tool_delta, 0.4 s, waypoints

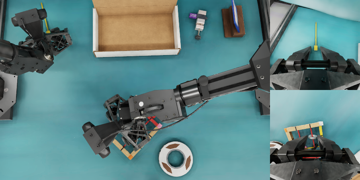R -40 728 42, -22 96 -16, -58 0 82, 35. L -287 749 348, -22 67 70, 95 0 31, 33. Camera 766, 0 98 21, 100 0 0

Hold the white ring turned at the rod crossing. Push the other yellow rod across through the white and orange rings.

R500501500499500500465 L500500500500500500467
